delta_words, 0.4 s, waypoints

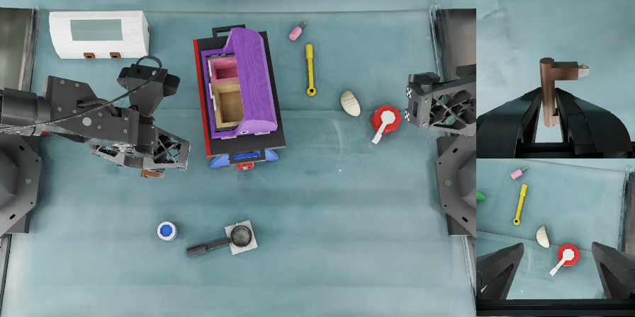R 273 513 253, -12 71 70, 99 0 17, 65. L -160 714 194, -6 99 10, 99 7 -15, 11. Camera 783, 0 97 26, 100 0 0

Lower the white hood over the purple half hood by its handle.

R right 0 open 1 L left 29 down 5 away 50 tipnear 1 ccw 28 tipleft 1 close 11
